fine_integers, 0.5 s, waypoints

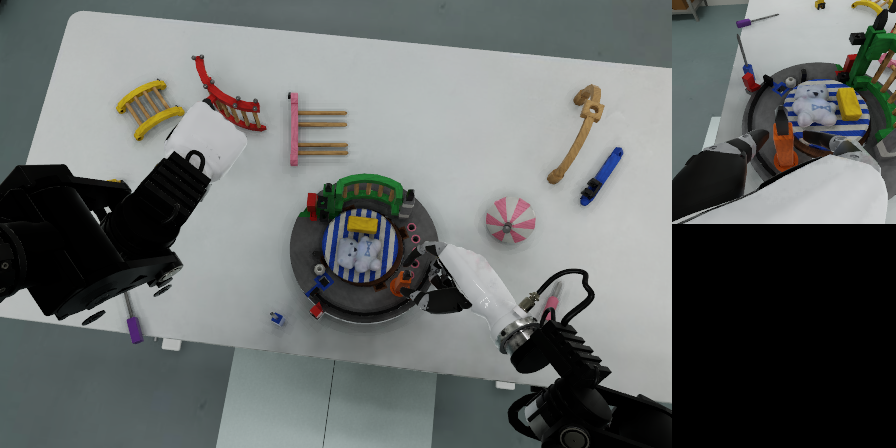R 324 -77 75, 2 86 -51, 100 -5 -4, 30, tips -25 134 201, -32 180 214, -39 127 163, -60 130 156, -82 134 150. L 445 198 121, -1 14 -99, 93 -36 -6, 31, tips 28 113 189, 30 180 200, 37 127 148, 58 132 142, 80 136 135. Camera 184 -1 773, 29 4 -96, 9 -100 -1
32401,-7653,7494,-16508,-15291,-8919,2973,-2550,13419,20111,-3212,18013,21425,-3899,12739,16313,-6031,13028,15610,-8159,13384,15036,44482,19833,12088,-24957,-17003,-998,3078,2802,11340,18931,3005,18017,19994,3692,12700,14820,5838,13203,14154,7955,13603,13492

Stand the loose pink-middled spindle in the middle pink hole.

32404,-9521,9883,-16451,-15331,-9034,3811,-2555,13361,20138,-3205,18112,21420,-3894,12739,16302,-6031,13028,15610,-8158,13384,15032,44513,19793,12138,-24962,-16998,-1015,3524,2809,11458,18924,3010,17941,19994,3688,12700,14811,5838,13203,14153,7955,13603,13492
